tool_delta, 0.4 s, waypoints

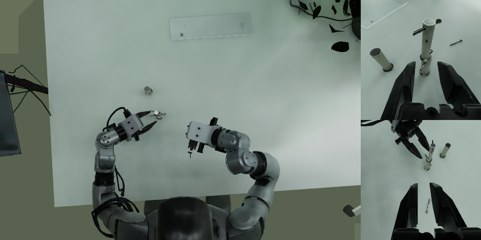R 29 937 18, -68 71 19, 28 0 96, 16. L -97 1034 61, 78 44 44, 50 -1 -87, 33. Camera 1113, 0 100 5, 100 0 0

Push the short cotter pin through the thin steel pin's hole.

R500500500500500501501 L501499488500501501500
